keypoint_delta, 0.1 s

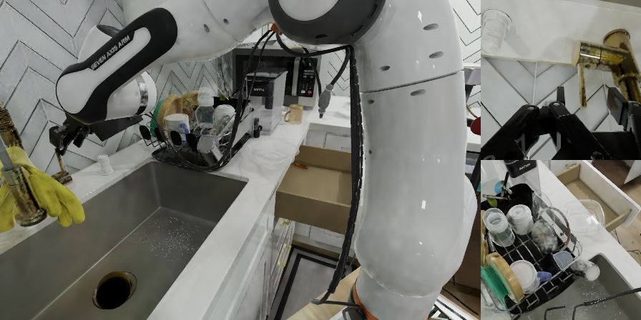R -451 274 604, -60 79 15, -25 -1 -97, 49. Camera 426, 0 46 89, 100 0 0

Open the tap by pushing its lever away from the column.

R486500506496495507494495498
